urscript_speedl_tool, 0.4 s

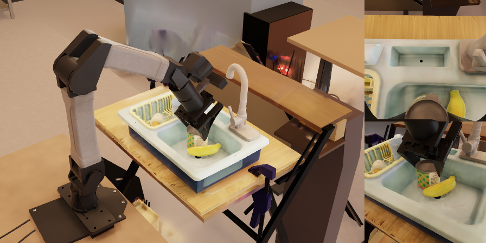R 42 755 1064, 42 84 33, 61 0 -79, 61. Camera 826, 0 56 83, 100 0 0

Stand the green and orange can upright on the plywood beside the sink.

speedl(in_tool([0.000, 0.000, 0.000, 0.00, 0.00, 0.00]), a=5)
rq_move(194)
